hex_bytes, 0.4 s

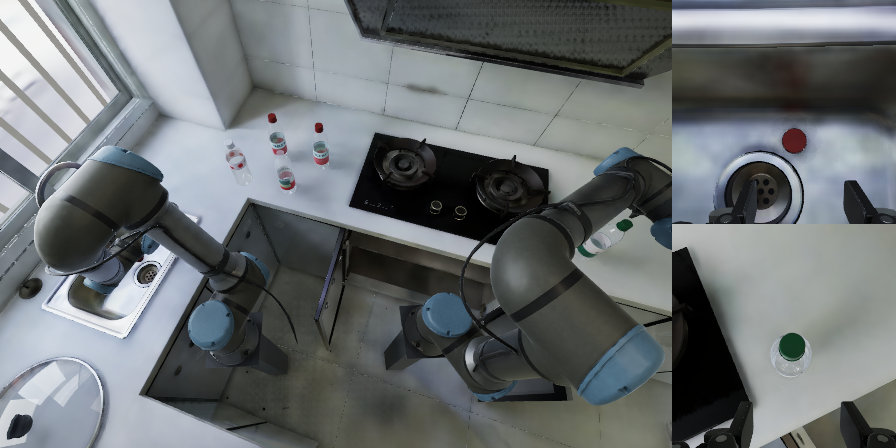R 795 752 416, 25 93 27, 73 0 -68, 60. L -782 1070 505, -35 93 11, 31 0 95, 60. Camera 1075, -2 87 49, 100 2 0

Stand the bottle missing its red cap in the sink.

80080080080080080051B7238E223879080E90250B
